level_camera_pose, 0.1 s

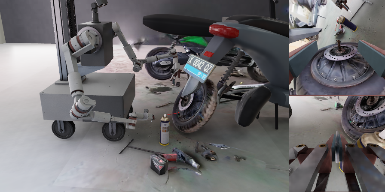R 56 761 1629, 39 45 81, 92 -24 -31, 6. L 258 591 1974, -7 43 -90, -43 80 42, 78. Camera 953, 0 34 94, 100 0 0
R514690657539545581592476469006 L564648744493543410457580542078

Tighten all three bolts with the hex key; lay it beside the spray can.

R511712651540538584591476467000
